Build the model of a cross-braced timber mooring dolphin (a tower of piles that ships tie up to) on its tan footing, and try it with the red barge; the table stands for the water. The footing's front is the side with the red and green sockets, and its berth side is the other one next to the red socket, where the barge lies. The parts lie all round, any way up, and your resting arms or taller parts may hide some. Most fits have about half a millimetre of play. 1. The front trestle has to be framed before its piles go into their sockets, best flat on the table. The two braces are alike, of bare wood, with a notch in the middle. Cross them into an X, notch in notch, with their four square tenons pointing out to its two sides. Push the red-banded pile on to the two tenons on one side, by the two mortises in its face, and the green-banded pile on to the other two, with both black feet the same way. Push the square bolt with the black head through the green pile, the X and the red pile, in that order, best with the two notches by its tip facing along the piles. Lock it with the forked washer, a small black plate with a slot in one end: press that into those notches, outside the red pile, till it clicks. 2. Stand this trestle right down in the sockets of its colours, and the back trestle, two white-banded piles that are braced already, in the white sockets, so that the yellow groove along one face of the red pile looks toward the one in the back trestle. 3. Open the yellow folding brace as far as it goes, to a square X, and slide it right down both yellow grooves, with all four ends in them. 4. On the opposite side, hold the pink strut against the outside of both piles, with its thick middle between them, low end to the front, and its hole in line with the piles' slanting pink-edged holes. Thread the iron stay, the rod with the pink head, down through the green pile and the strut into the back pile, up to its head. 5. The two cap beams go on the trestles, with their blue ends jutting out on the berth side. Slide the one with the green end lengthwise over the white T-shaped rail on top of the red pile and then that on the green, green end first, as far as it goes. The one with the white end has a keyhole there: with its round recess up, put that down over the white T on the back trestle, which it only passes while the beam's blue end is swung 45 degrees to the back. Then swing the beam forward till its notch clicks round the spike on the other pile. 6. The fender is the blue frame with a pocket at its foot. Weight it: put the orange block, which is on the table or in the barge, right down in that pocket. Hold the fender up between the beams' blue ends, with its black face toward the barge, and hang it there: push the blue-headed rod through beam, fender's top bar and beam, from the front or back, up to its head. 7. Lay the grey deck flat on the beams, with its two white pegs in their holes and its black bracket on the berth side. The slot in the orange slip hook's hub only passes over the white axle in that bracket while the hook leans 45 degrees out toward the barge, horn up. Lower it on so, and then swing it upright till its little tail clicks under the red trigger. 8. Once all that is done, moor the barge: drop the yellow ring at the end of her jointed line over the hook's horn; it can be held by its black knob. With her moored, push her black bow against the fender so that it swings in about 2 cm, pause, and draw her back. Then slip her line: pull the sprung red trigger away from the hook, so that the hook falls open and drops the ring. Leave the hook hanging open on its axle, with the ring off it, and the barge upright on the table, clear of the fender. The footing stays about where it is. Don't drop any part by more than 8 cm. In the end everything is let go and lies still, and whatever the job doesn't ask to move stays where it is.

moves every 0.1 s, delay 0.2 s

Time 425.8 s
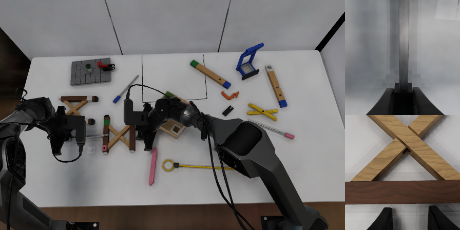C564 R468712334450587497495500600029 L408709329497600499510500400014

L486503501
L492507502
L495509502
L496509503
L496509503
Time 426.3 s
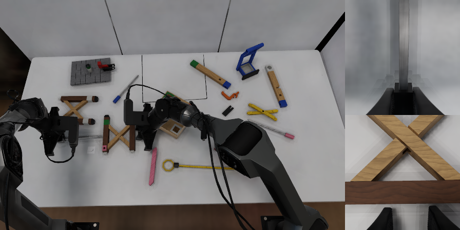C564 R468712334450587497495500600029 L404710328496600498509499400014

L496510501
L496509500500500501490
L497507499
L497504498
L498503498
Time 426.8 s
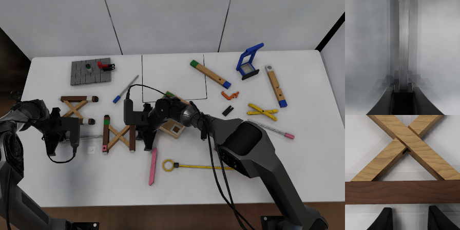C564 R468712334450587497495500600029 L403713329496600500509500400014

L498502498
L498502499
L498502499
L498501499
hold
hold
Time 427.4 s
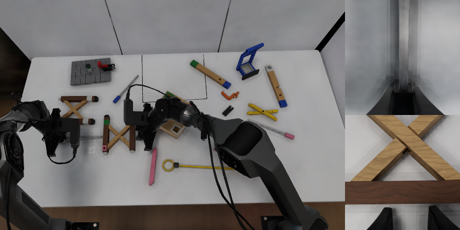C564 R468712334450587497495500600029 L403714329495600499509500400014

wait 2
L503500501500501500490
L506500502500502499490
L506500502
L508500502
L511499503
L512499503
L510499502
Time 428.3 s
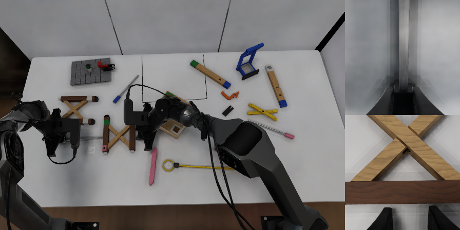C564 R468712334450587497495500600029 L404714329495600499508499400014

L510499501
L512499501
L514499501
L500500500500500500490
R498500499 L500500500
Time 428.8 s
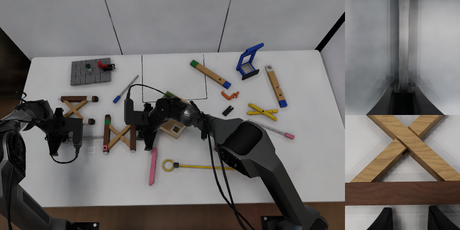C564 R469712334450587497495501600029 L405714330494600499508500400014

R498500499
R498500499 L502500500
R498499499 L500501501501501499490
L498502502501502498490
L499502502
L500502501
L501501502
L501501502
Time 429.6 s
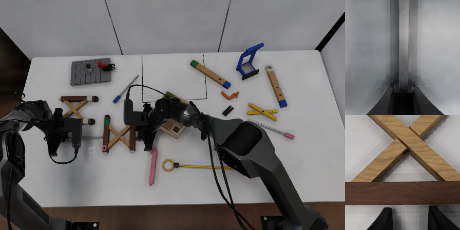C564 R468712333450587497495500600029 L404714330495600499507500400014

L501501502
L501501502
hold
hold
hold
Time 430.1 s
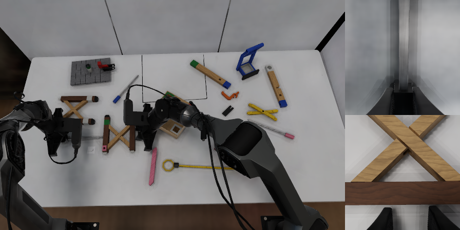C564 R468712333450587497495500600029 L404715330496600500506500400014

L504500500
L506500500
L509500499499500500490
L510500499
L512500499
L514500500
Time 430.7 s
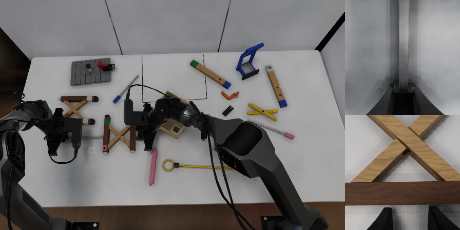C564 R468712334450587497495500600029 L405715330496600500506500400014

L500500500
R498500498 L500500500
R498500498
R499500498
hold
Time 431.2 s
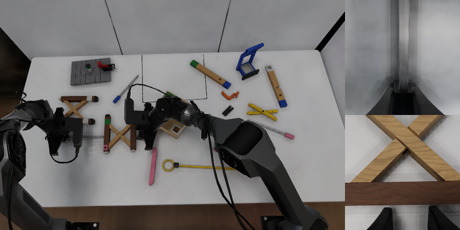C564 R468712334450587497495501600029 L405715330495600500506500400014

hold
L499497499500499500490
L497494499500498499490
L498495499
L499495499
L500495500
L500495501
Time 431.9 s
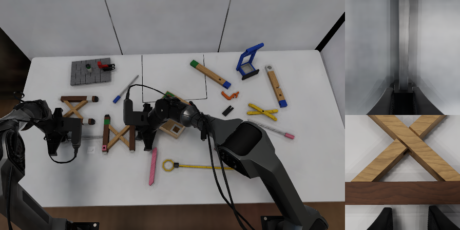C564 R468712334450586497495500600029 L404715330496600499507499400014

L500495501
L500495501
L500496501
L500496501
L499497501
L499498501
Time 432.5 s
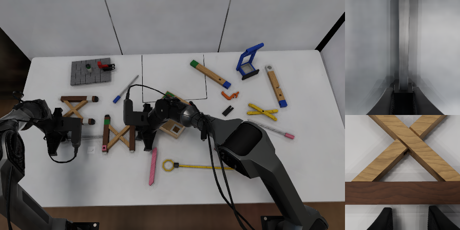C564 R468712334450586497495500600029 L405714330497600499508499400014

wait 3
L500502500
L500505499
L500506499
L500508499
L500510498
L500511498
L500512497
L501513496
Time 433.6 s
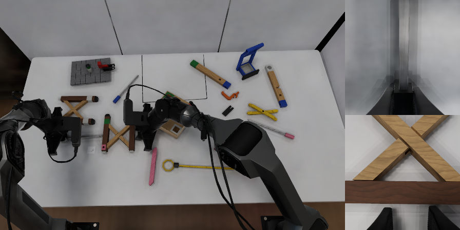C564 R468712334450586497495500600029 L405714330496600500508500400014

L501512496
L500500500500500500490
L500500500
hold
hold
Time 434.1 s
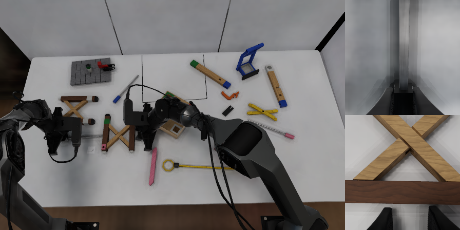C564 R468712334450586497495500600029 L404714331496600500507501400014

L500501500500500500514
L500501500500500500505
hold
hold
hold
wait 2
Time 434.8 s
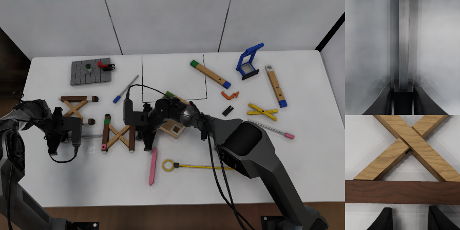C564 R468712333450586497495500600029 L404714331496600500507501400019

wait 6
L500501500500500500481
L500501500500500500481
L500501500500500500487
L500501499500500500487
L500501499500500500487
hold
hold
hold
hold
L500500498499500499490
L499500498498500498490
L499500497498501497490
L499499497498501497490
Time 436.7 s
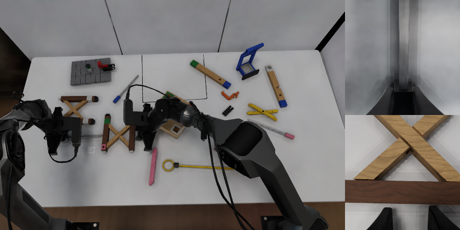C564 R468712333450586497495500600029 L404714331497600501507501400014

L499499498498501497490
L499499498
L499499498
L499500498
L500500498
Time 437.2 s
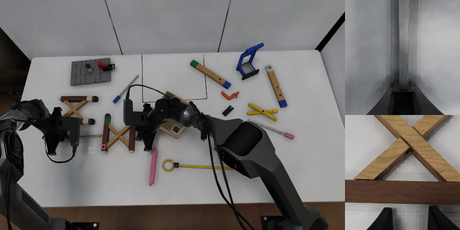C564 R468712333450586497495500600029 L404714331499600501507501400014

hold
hold
hold
hold
hold
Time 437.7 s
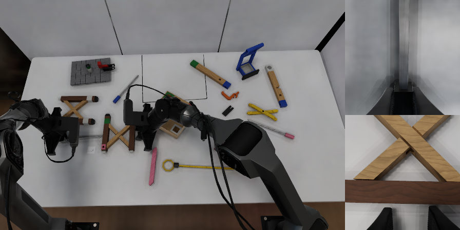C564 R468712333450586497495500600029 L404714330500600499506499400014

hold
L500498502500502501490
L500497504500503501490
L500497504500503501490
L499497504
L499498503
L499498502
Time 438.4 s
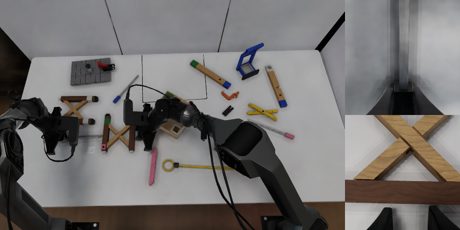C564 R468712333450586497495500600029 L404714330500600498506498400014

L499498502
L499498502
L499498502
L500499502
hold
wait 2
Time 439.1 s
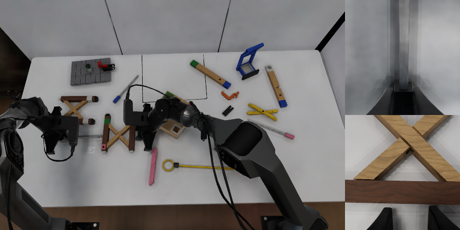C564 R468712333450586497495500600029 L404714331500600498505498400014

hold
L499499503
L498498505502500500490
L498499504
hold
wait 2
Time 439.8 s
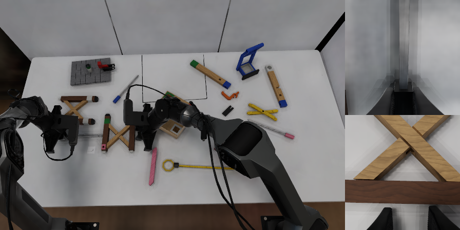C564 R468712333450586497495500600029 L404713332499600499504499400014

hold
L502500501
L505500501
L508500501
L509500501
L510500500
L512500499
L514500498
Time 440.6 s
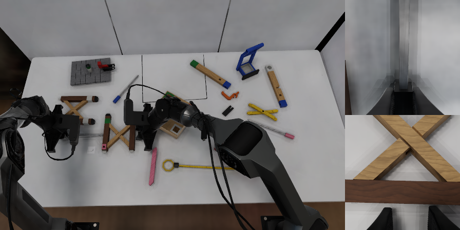C564 R468712334450586497496501600029 L405713333499600500503500400014

R498499499 L513501498
R497499498 L514501497
R496499498 L500500500500500500490
R496499498
R496499498
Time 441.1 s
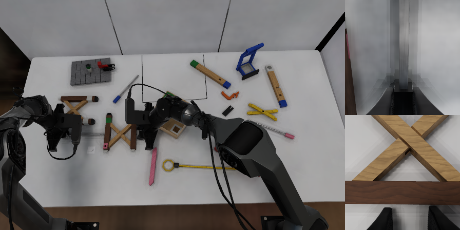C564 R469712334450587497496501600029 L406713333497600501502501400014

R497499499 L502500500
R498499500 L503500500
R498499500 L503500500
R498499500 L502501499499500498490
L502503498498500497490
L502503497498499497490
L502502497498498497490
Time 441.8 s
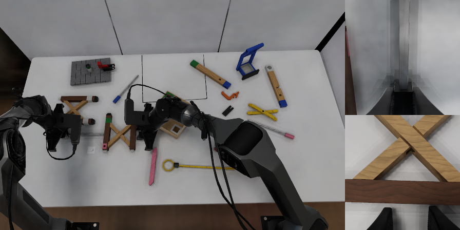C564 R468712334450587497495501600029 L405713333497600501501501400014

L505502496498498498490
L507502496498499498490
L508502496498499497490
L510502496498499497490
L512502496498499497490
L515502496498498497490
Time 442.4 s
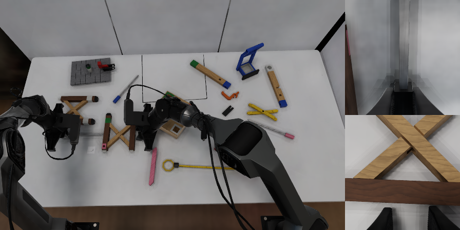C564 R468712334450587497495501600029 L405713334498600501501501400014

L518502496498499497490
L520502496498499497490
R498499499 L520502495498498497490
R497499497 L521502495498498498490
R496499497 L523502495498498498490
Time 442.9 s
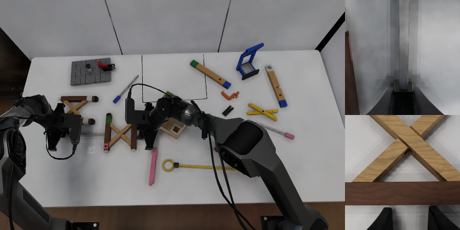C564 R469712335450587497496501600029 L406713334498600501500501400014

R495499496 L523502494498499498490
R494499495 L525503494498499497490
R493498495 L527503493498499497490
R493498495 L500500500500500500490
R492498494 L500500500
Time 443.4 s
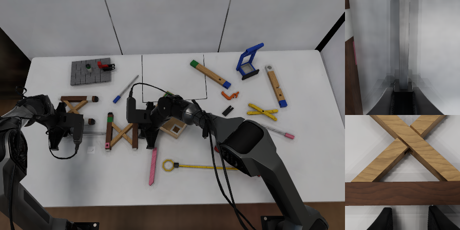C564 R470713335451587497496501600029 L407713335496600502500503400014

R491498494 L502501499
R493498495 L504501499
R494498497 L505501499
R495498497 L506501499
R495498497 L506501499
